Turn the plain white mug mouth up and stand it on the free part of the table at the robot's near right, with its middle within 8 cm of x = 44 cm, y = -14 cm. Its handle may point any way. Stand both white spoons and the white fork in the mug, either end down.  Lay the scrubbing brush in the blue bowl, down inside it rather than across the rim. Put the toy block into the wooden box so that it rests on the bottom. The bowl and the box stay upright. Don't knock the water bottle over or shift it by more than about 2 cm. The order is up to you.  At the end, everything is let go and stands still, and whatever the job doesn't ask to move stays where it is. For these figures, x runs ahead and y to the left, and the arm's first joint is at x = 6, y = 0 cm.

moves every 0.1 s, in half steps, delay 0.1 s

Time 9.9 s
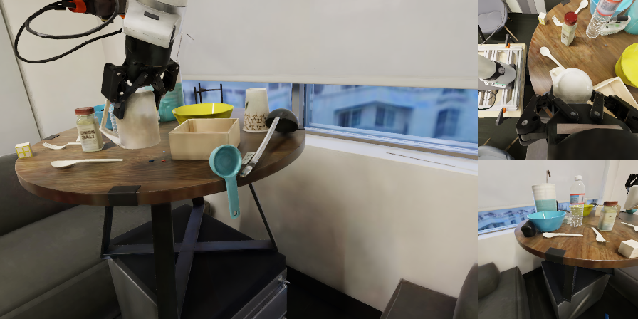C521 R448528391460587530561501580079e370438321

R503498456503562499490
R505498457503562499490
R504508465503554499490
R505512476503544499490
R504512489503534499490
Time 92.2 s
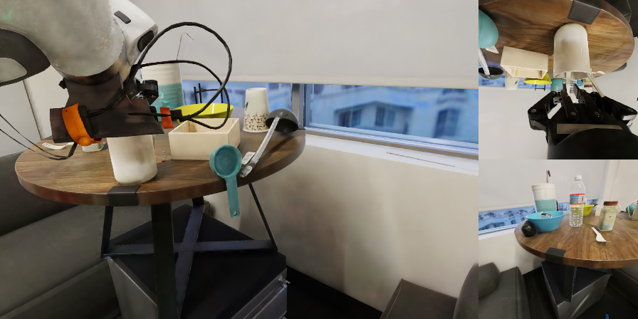C521 R446524387483552583402500480024e366471258

R508458460
R486430467496514499500
R463408478494528500500
R433410507490540498500
R412424531489546500500
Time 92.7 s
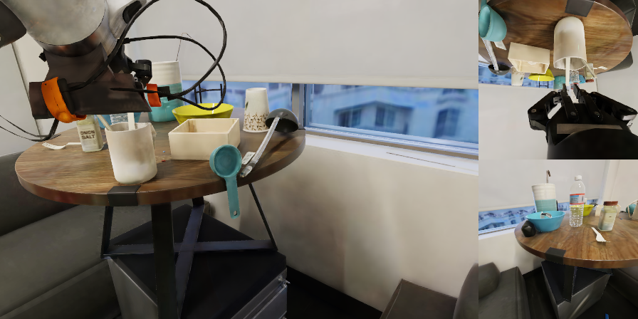C521 R446514385490554584401500488024e358473257

R411446546491548501500
R415464552493546502500
R434478542496538500500
R436484540497538503500
R435486542497540503500
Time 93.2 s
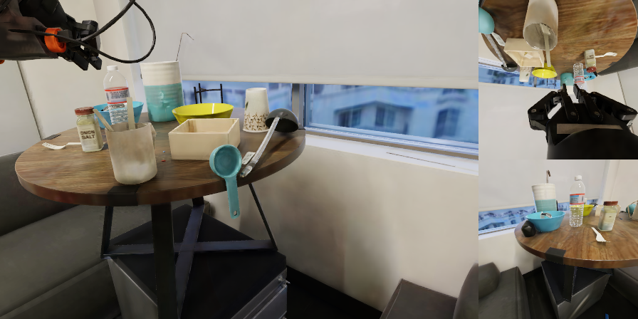C521 R431502393512559580401501514024e337477261

R443490539497536503500
R441498540495538502500
R440504542494540504500
R448508538494536504500
R446514542494538504500e422508556
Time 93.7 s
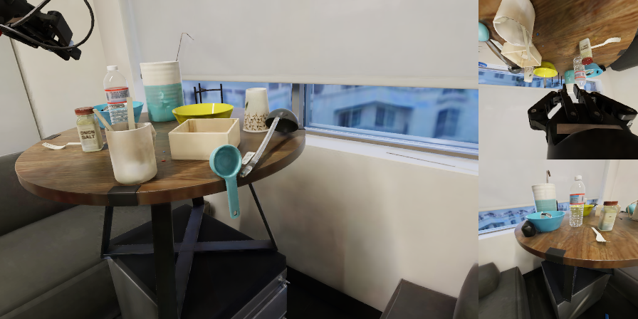C521 R418498403529561574407501536024e326481265

R445518544493540506500e419508564
R451520540493536506500
R451524541492540505500
R444526548493540508500
R450526543493534508500
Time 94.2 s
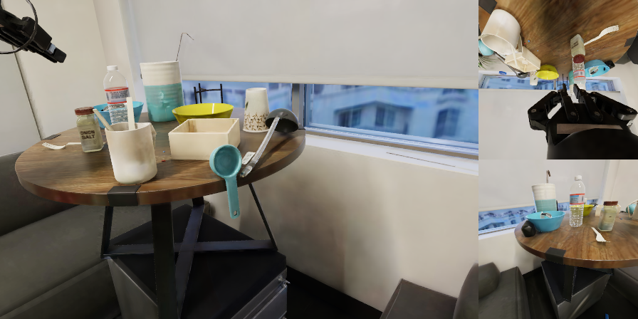C521 R406499411544562564417501556024e315484272

R447538545490536509522
R445550546489540513522
R453550540489534513519
R452560542489536513510
R452572544488538515500
